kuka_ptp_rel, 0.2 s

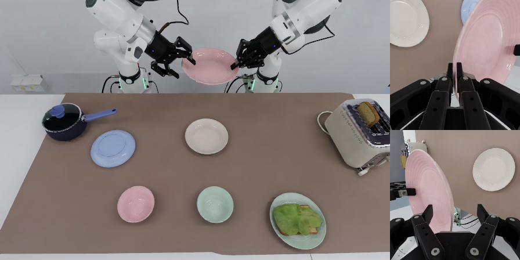R joints 7 -17 13 -116 47 107 5, 421 -61 371, -5 68 -73, 6 -73 -68, 78. L joints -4 -28 -14 -125 -52 106 -5, 406 111 373, 4 -70 -71, 3 -71 71, 7. Camera 1054 -38 886, -59 1 -81, 1 100 1

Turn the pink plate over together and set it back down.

R: GRIP(78.0)
L: PTP_REL {A1 -0.24, A2 -0.03, A3 0.20, A4 -0.09, A5 0.13, A6 0.08, A7 -0.19}
L: GRIP(0.1)
